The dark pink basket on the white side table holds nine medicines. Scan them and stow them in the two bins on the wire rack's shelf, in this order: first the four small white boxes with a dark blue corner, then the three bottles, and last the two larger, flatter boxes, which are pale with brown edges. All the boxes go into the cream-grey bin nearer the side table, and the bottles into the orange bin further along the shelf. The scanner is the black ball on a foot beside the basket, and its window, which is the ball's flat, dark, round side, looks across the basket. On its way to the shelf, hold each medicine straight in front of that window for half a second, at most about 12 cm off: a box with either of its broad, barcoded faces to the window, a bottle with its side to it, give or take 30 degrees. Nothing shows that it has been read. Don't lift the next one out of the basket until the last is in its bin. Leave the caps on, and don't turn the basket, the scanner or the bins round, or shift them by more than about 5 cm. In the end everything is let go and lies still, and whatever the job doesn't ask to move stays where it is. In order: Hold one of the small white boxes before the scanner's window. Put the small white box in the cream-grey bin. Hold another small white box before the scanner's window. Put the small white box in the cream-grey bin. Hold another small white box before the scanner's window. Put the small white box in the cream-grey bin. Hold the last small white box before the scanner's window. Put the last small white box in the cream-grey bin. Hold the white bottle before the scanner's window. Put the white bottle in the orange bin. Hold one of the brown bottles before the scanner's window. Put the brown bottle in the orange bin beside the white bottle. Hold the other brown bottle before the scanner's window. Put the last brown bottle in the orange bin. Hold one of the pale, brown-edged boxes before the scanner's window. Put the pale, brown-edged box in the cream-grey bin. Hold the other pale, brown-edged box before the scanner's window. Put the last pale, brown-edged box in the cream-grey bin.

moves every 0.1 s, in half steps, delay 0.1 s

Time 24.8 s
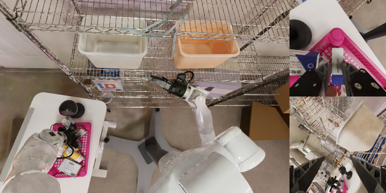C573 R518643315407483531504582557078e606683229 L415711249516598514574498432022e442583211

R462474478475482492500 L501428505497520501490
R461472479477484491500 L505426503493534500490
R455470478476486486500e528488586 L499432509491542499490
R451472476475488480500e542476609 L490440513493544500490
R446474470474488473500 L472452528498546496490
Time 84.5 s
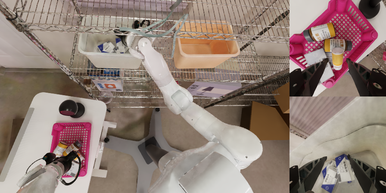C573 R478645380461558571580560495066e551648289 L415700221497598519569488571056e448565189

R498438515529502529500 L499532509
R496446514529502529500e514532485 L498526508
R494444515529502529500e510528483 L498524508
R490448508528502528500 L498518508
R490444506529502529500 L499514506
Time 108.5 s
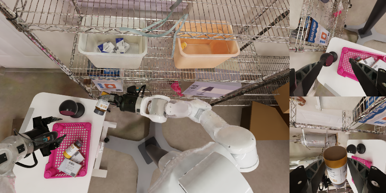C573 R463642288405524520524597498050e590670281 L416655256517592535520531407073e453561179

R612450550498488503490e594484495 L500526481499536521500
R611452552501490503490 L501526482500536519500
R611454552503492502490 L499526483500536516500
R611454552507496500490 L500528484500536516500
R611456552511498497490 L501528487499538518500
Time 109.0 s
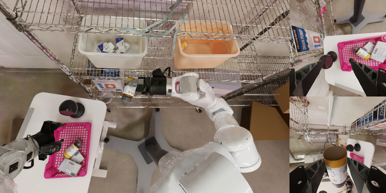C573 R492631300403523509523597499050e615665280 L415661251511595530483531407073e451563175

R612458550518502497490e565478473 L504528486499538518500
R613462553521508496490e552488463 L503528488500538516500
R613464553526512495490 L503528488498538515500
R613464553532516493490 L502530489498538515500
R610464554536522494490 L503530490497540512500
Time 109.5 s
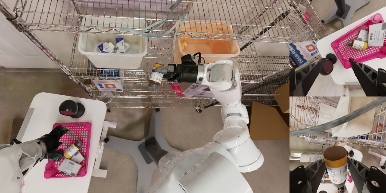C573 R521622313405525517528595515050e630660273 L414668247504597525447524419073e447570169

R607466552541524494490 L504530489496540511500
R598470554541526494490 L504530489494540510500
R591472554539528497490 L506532490493540508500
R584474559537528501490 L505532491494540506500e490514508
R582474562534528502490e479530469 L503530490494540506500e494502515
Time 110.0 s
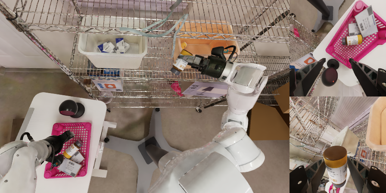C573 R546615328413519546539584539050e630666263 L414675245502598520419514443073e442579165

R577476571529528506490e477526480 L499528486491540507500
R574480579527526509490 L501528487492540505500
R568482582521524512490 L500526488494540503500e497492524
R562482583516522516490e477514503 L502526489494540503500e505468543
R556490586510520518490e502500501 L498524485491540504500
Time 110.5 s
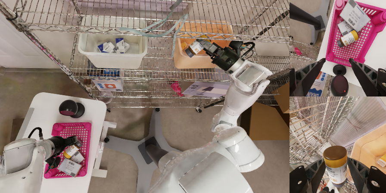C573 R566610348427500568544576548050e621673261 L414681243503599514403507477073e440580169

R555502591504522516490 L501526482492540502500
R553508592495522516490 L499524486492542502500e509470552
R548512591490520517490e518480520 L499524486492542502500e510470557
R544526582478520513490e534472518 L495524481491540504500
R540542570469518509490 L500524481492540502500
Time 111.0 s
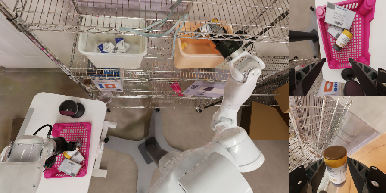C573 R579611371442492581541584537050e621671264 L414686240504600507401503515073e442573180

R528540547465514507490 L500524484490542501500
R523540532466512503490 L500524484490542501500
R516540521465510500490 L499522486492542502500
R514542515463508499490 L500522484493542500500
R511540509464506497490 L500520484493536500500e506494536
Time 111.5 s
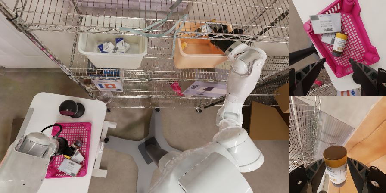C573 R586624381452519586540592502050e626665269 L413691237503600499414503550073e442573188

R510540506464508497490 L500518484493530500500e507494535
R508544502463506496490 L498514487495522501500
R506546501463506496490 L500512488496514500500
R506546501463506496490 L501506491496508500500
R504548500463504496490e534444518 L501504494
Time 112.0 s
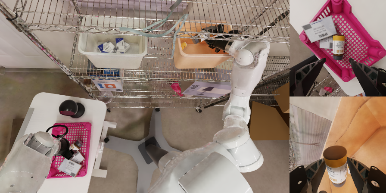C573 R589637381458549576541585468050e631656275 L413694236501600495426504567073e443572193

R503552502463504496490e540434515 L500502496
R506562501462506494490 L503502495
R501560503466504494490 L503502495
R498550503473502495490e516446516 L503504495
R497540505480502498490e517452510 L502502497
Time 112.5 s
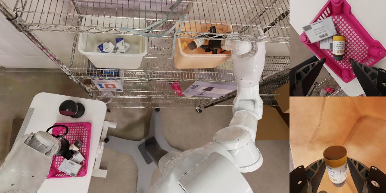C573 R588651381462572558542569441050e637644280 L413694235501600494426505567073e443572193

R500532507488502497490 L502502497
R493528508492500498490 L502502497
R492522509494500499490 L502504497
R493516512 L502504497
R493514512 L502502497
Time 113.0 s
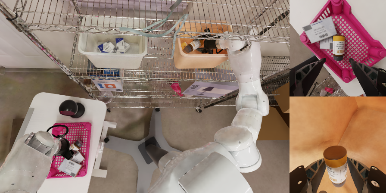C573 R587660383464579550543562434050e637638283 L413694235501600494426505567073e443572194

R496506507500500500522e503490502
R498502503500500500522e507486500
R502496504503502499519
hold
hold
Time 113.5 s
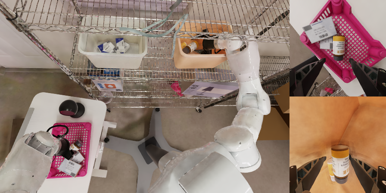C573 R587662384464579550542561433071e638637283 L413694235501600494426505567073e443573194

R499496502
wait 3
R502492497 L488504493497500494500
R503486495 L477506488493500489500
R507468488506496501500 L450518482487500483500
R509456485511494504500 L439528478484502476500
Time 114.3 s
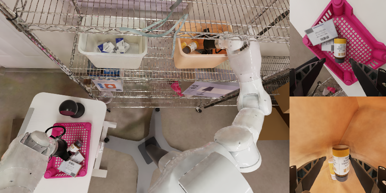C573 R587659383464578551543562434071e638637282 L411695233508599489428513568073e441576196

R509440489524492507500 L455548478490500485500
R505434491529490510500 L482564487
R502436492532488512500 L503558490e493532524
R500438496535488511500 L506542494e498522522
R497446498535488511500 L501532494
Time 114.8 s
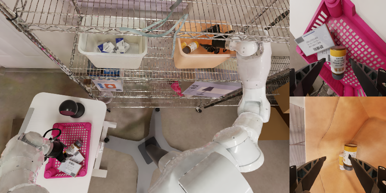C573 R589644381453562564542579455071e641642276 L405708228518597484430524567073e437589204

R496446500535486511500 L503530495
R495452497533486510500 L503524499
R495452497533488510500 L502518501
R491454495534488509500 L499510502500498500460
R491456495534488509500 L499506502500498500460
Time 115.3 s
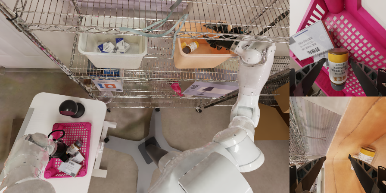C573 R587629381440532573537592490071e637654272 L406714227517597483430524567060e436592206

R490458494532488509500 L499502502500500500460
R490460494532488509500 L498502503500500500460
R492470493525490505500 L499502502500500500460
R496482495514494504500 L499502502500500500460
R500490500508498502500e509496493
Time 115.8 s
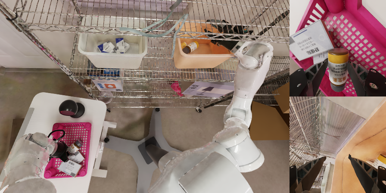C573 R585620379431511572531594516071e633659270 L406714227518597483430525567049e436592206

Re511494493
R503506502
hold
hold
R499494497504498500500 L499492502
R496488495511496502500 L499484502
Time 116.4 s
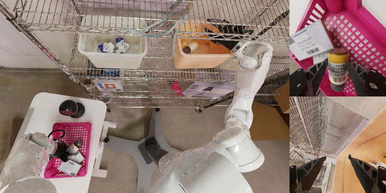C573 R585620379431509572531593518071e633659269 L406714227518597482430525567049e436592206

R488474488523492504500 L499464506502502501490
R482464483532488505500e501506491 L499450509
R474460469536486503500e509502485 L501450533504516500490
R470468461534486497500 L504456551504528500490
R456470441533484496500 L507468571504536500490
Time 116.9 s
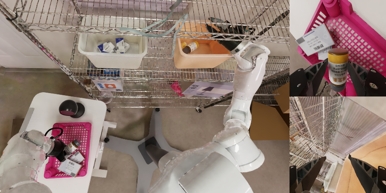C573 R580612374425490565526586543071e633661267 L407705231517597482436524573049e438587206

R448470427534486494500e508510470 L504476579506540501490e524492554
R439480415527488490500e525500457 L501482580506544501490e525500559
R435496410518488485500 L498484578506544501490
R430502410509488485500 L483468571502542504490
R429506412502490485500e531486460 L467452567499542506490
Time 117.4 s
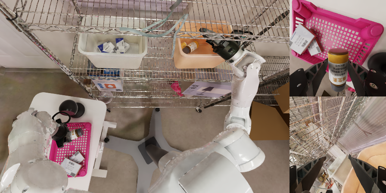C573 R566607355417484553526572564071e635663260 L408699249510598482468521592049e444586218

R425510411495490488500e541474462 L461452547499536506490
R421518414489488487500 L465462524500530504490
R414520417481484489500 L477476507499520502490
R411518419476482493500 L487486506500514500490
R401524423469478498511 L494494503502506501490
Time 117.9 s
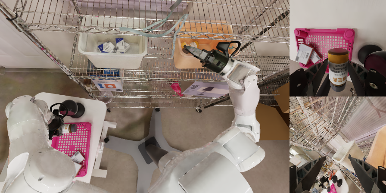C573 R547611334411497544527576559071e641658255 L401690257502598479494522597049e446586223

R398528425463476499511 L498498503
R398532433460478502506e521444547 Le507498509
R401530436460478504500 L497496501e505498508
R425528451470482503500 L497496501
R448520467480488502500 L499496502
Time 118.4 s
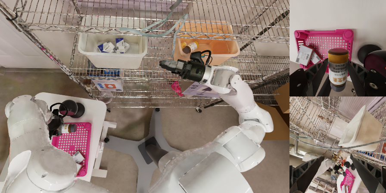C573 R522617318404506526516592535081e646647264 L401690257501598479495521598049e447586224

R472510484490494501500 L499496502
R492504493 L496496502
L497498501
hold
hold
